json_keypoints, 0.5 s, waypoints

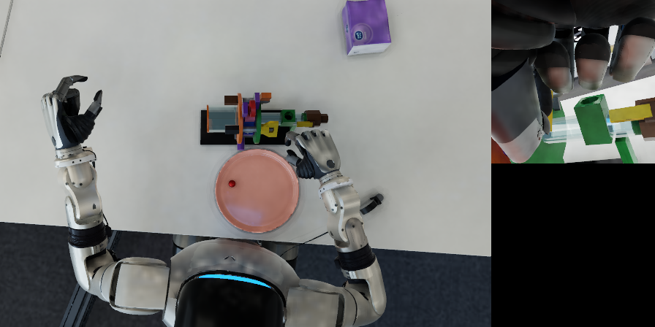R 269 -78 129, 10 59 -80, -93 -24 -29, 8, tips -9 -87 121, -11 -107 121, -1 -82 78, 13 -84 74, 29 -88 66. L 305 279 266, 80 -60 3, 49 67 56, 25, tips 21 71 133, 19 108 131, 20 80 83, 32 82 74, 44 86 63. Camera 132 -11 899, 12 2 -99, 13 -99 0
{"right": {"points": [256.9, -149.1, 224.9, 281.4, -74.7, 132.9, 255.9, -81.3, 124.9], "thumb": [-8.6, -87.1, 120.7], "index": [-11.0, -107.2, 120.5], "middle": [-1.3, -82.3, 77.9], "ring": [13.1, -84.4, 73.6], "little": [28.5, -88.4, 66.3]}, "left": {"points": [209.5, 351.4, 262.3, 316.0, 293.8, 278.1, 294.3, 264.0, 252.9], "thumb": [20.8, 71.3, 132.9], "index": [18.9, 108.5, 131.5], "middle": [19.5, 80.1, 82.6], "ring": [32.1, 82.4, 74.2], "little": [44.3, 85.8, 63.2]}}

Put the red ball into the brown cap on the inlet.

{"right": {"points": [228.1, -96.0, 204.4, 232.6, -23.7, 106.1, 193.9, -45.0, 98.9], "thumb": [-10.1, -83.3, 122.5], "index": [-11.7, -111.3, 122.2], "ring": [13.1, -84.4, 73.4]}, "left": {"points": [209.5, 351.2, 262.4, 316.3, 294.1, 278.6, 293.8, 263.3, 252.6], "thumb": [20.9, 72.0, 132.7], "index": [18.9, 108.3, 131.4], "middle": [19.5, 80.1, 82.5]}}
